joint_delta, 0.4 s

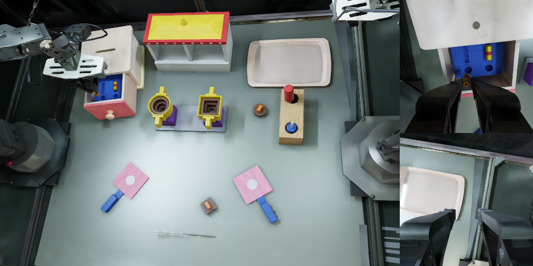R joints -66 -36 36 -7 65 18, 244 -377 222, 42 7 -90, 16 -99 0, 26. L joints 35 -14 37 0 67 -55, 144 261 121, 1 0 -100, 0 -100 0, 10. Camera -241 -192 854, 33 20 -92, 7 -98 -18

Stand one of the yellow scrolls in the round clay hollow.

R500500500500500500499 L476500425500577516490
